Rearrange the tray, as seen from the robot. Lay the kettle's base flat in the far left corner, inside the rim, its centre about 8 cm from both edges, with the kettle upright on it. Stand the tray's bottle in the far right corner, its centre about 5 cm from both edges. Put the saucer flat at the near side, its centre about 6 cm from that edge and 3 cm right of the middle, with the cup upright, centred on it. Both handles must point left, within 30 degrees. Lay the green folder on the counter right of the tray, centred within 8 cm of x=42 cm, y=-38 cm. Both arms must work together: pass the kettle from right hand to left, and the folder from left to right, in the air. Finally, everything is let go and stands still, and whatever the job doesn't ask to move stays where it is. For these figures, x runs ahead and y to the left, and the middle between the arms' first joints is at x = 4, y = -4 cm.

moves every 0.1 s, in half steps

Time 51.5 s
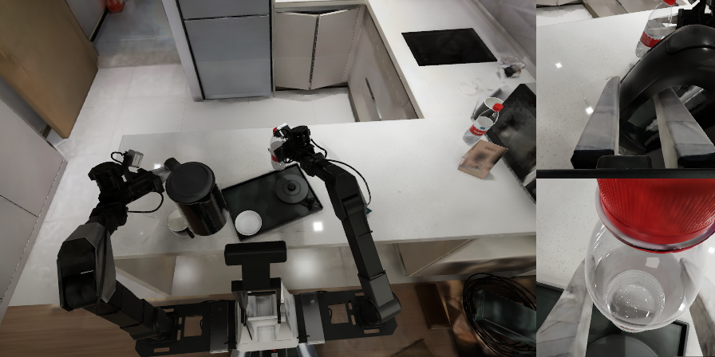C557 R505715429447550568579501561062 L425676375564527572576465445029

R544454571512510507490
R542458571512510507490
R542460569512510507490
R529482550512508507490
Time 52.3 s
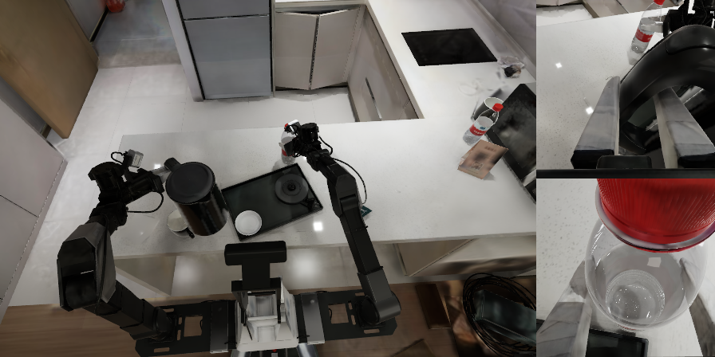C557 R515726443453550573584501554062 L425676375564527572576465445029

R497472510512500507490
R498478506510500505490
R498484506508500504490
R498490506506500504490
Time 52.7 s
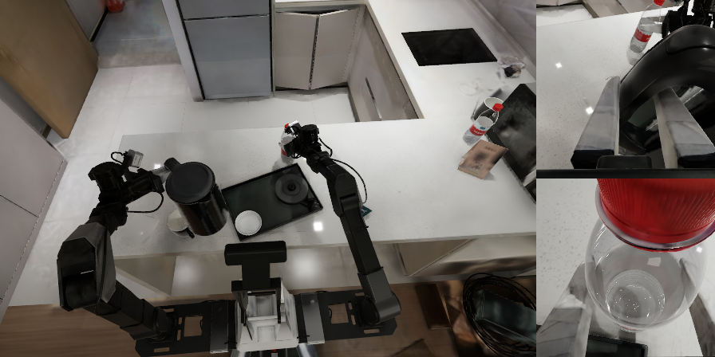C557 R515726443452547574584500554062 L425676375564527572576465445029

R498494506506500504490
R498500504
R498504504
R500508502
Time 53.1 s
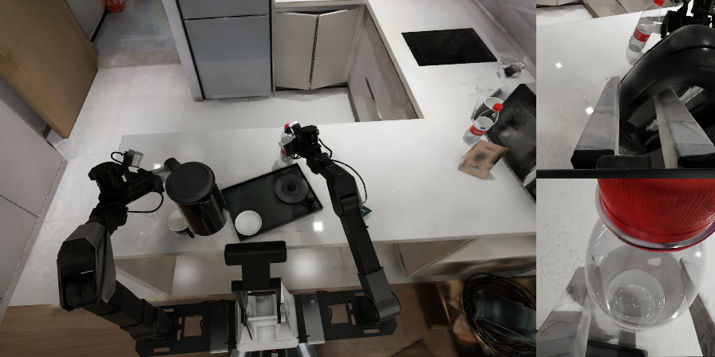C557 R515726444452545575584499554062 L425676375564527572576465445029

R500506502
R500506500
R498506500
R498506500
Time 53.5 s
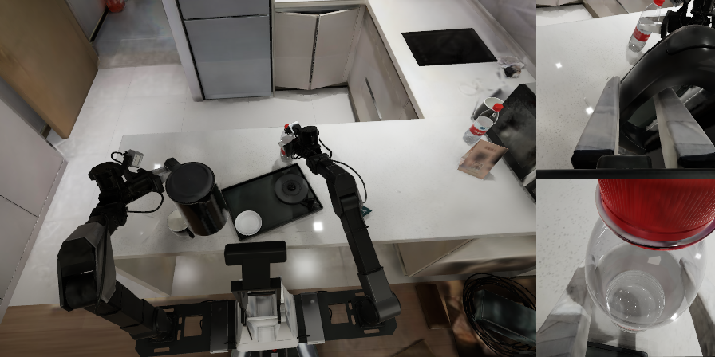C557 R515726444452544576584499554062 L425676375564527572576465445029

R500506500
R500506500
R500506500
R500506500
R500506500
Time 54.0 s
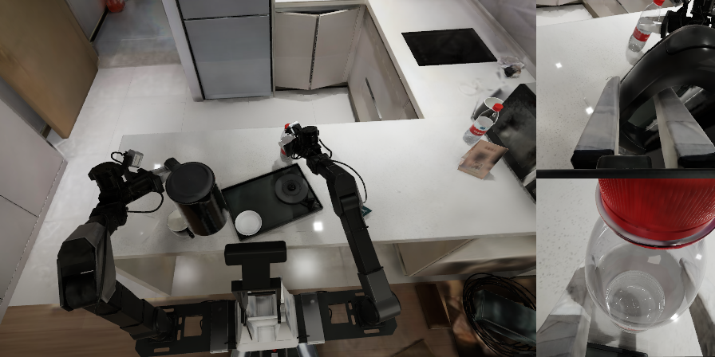C557 R515726444451543576584500554062 L425676375564527572576465445029

R500504498
R500504500
R500504498
hold
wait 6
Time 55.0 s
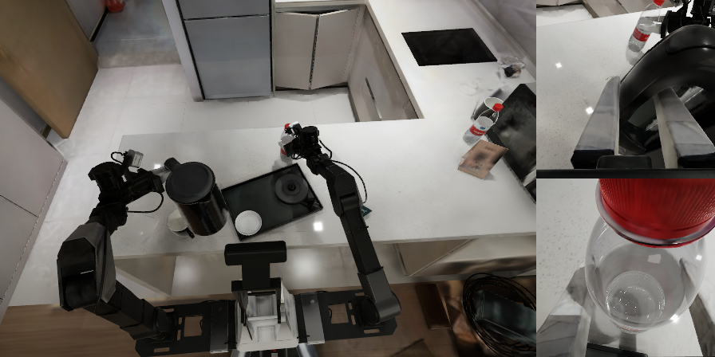C557 R515726444451543576584500554062 L425676375564527572576465445029

hold
R500502500498500498535
R500502500498500498535
R500500502502500500528
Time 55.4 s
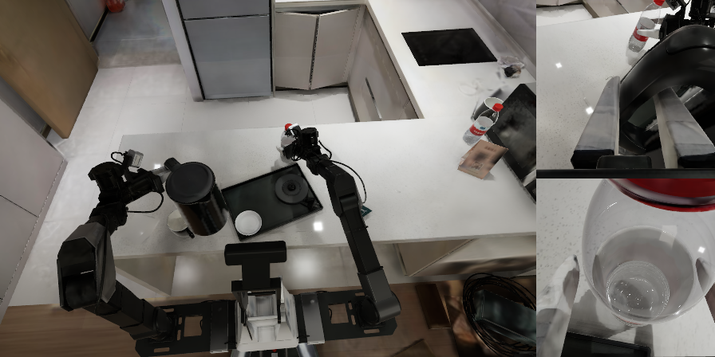C557 R515730443452547574584501554091 L425676375564527572576465445029

R500480506506500502508
R498472506508500502500
R498476506
R500486504
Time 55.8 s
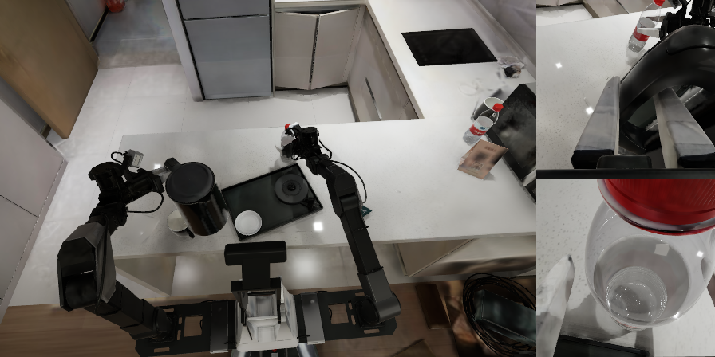C557 R515727444452544575584500554095 L425676375564527572576465445029

R515496477
R533498450
R542496434498498498500
R546496435
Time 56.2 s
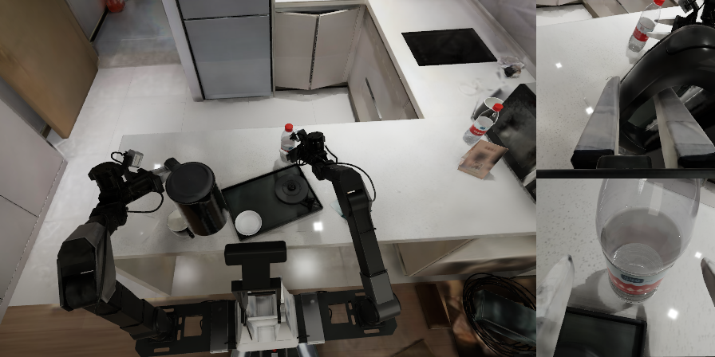C557 R520726435451544576584499555095 L425676375564527572576465445029

R542508436498486494500
R540518438497474488500
R539520452497470486500
R532520460499468484500
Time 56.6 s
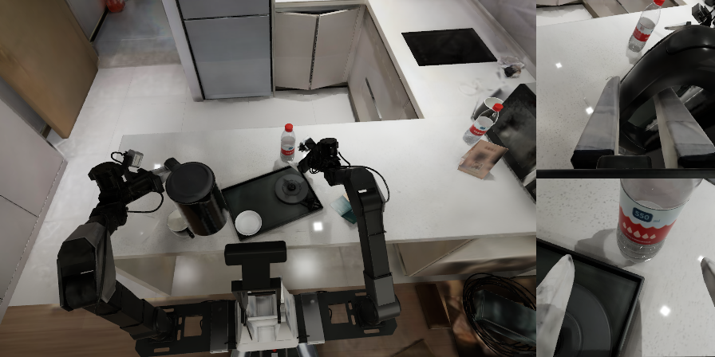C557 R526728424441548565571492570095 L425676375564527572576465445029

R526520463499466484500
R524520463497466486500
R526518465497468486500
R526514469499468484500
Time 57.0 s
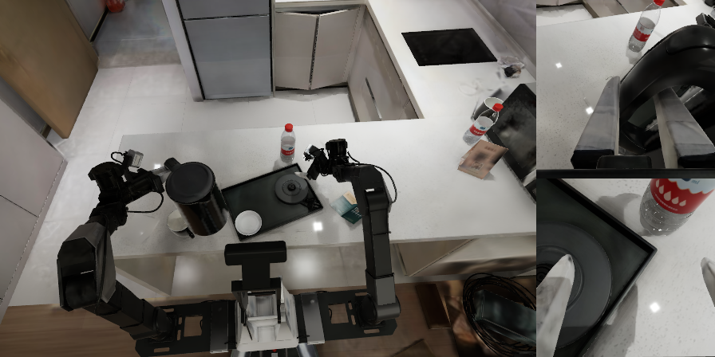C557 R531732416433556548549484586095 L425676375564527572576465445029

R524514467499466484500
R522514469499466486500
R524520469497466486500
R524520467497466484500
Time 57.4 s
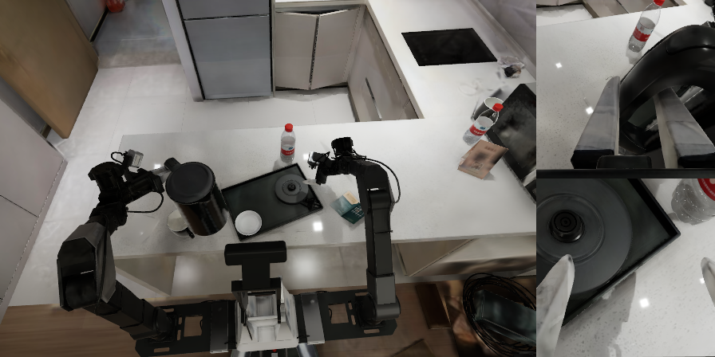C557 R535735409430565530521479595095 L425676375564527572576465445029

R522518471497470486505
R518512475497476490505
R515512481498480492500
R509508490498490496500
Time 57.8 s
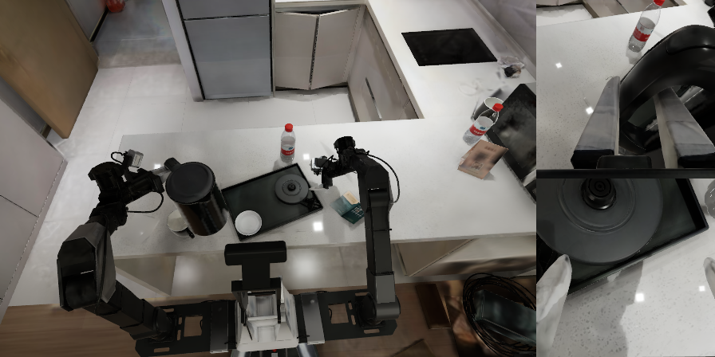C557 R538737404431570518503478598100 L425676375564527572576465445029

R506506492498492496500
R507506488498490496500
R509508486498490494500
R511510489498490494500
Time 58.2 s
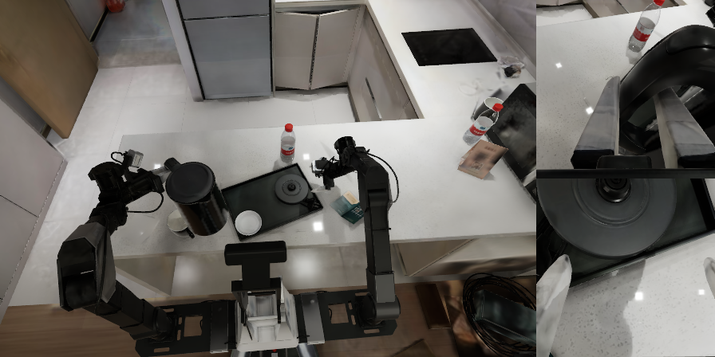C557 R539738402432572512495478597100 L425676375564527572576465445029

R511508489498488494500
R511510491498490494500
R508508494
R504504498
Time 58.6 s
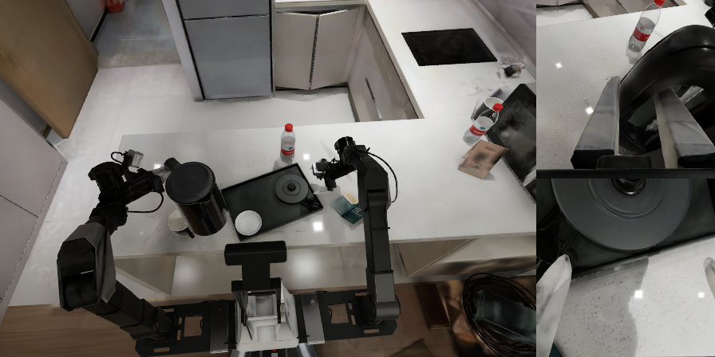C557 R540739400434574508489479597100 L425676375564527572576465445029

R504502500
R502502500
R502504500
R504504498
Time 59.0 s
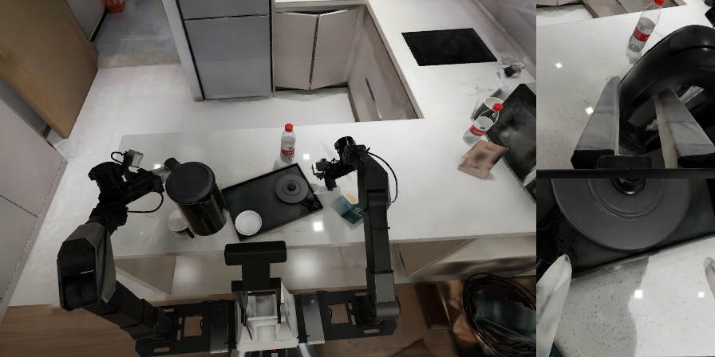C557 R540739400434574508489479597100 L425676375564527572576465445029

R502504498
hold
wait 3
R488522507
R475544515
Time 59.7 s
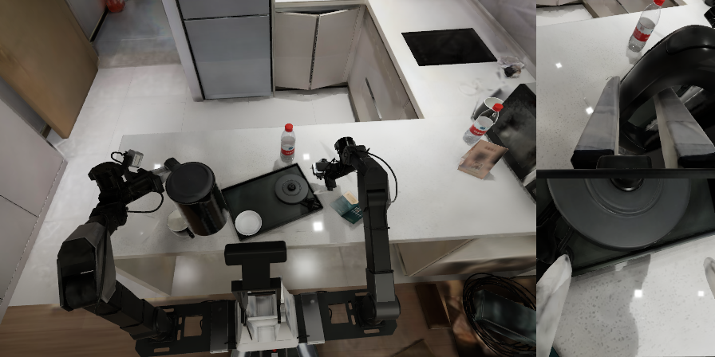C557 R540741401434575509489479597100 L425676375564527572576465445029

R475554513
R478546507
R475526511
R467512514
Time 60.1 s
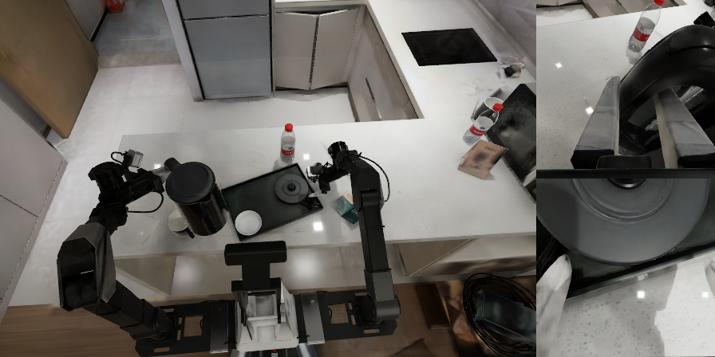C557 R535749403434575508489480597100 L425676375564527572576465445029

R459504518
R457500519
R459502508496506502500
R464506498490512503500
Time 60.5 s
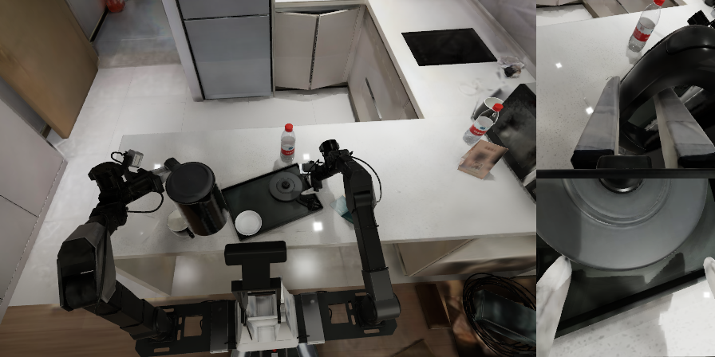C557 R528750406434575509493482598100 L425676375564527572576465445029

R475510484482518503500
R481510477478524503500
R476512469478522503500
R466510466480518503500
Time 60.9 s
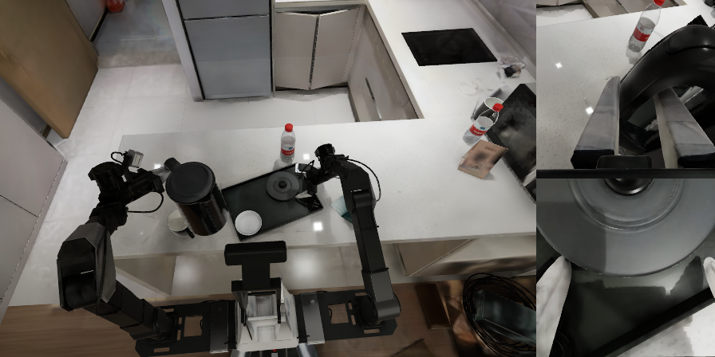C557 R525752402434575509511498599100 L425676375564527572576465445029

R448506469490504501500
R437502474498494498500
R429502476498490498500
R427502476500488498500
